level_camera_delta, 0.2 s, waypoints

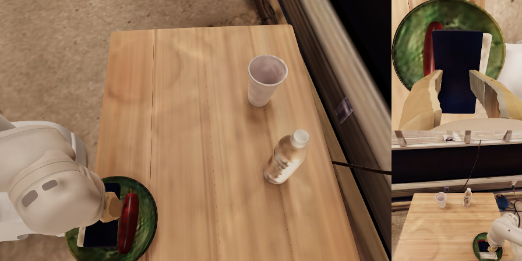R -196 585 115, -9 100 -2, -99 -9 -5, 59. Camera 680, -1 89 46, 100 1 0

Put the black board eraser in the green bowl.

R488523496500500500459
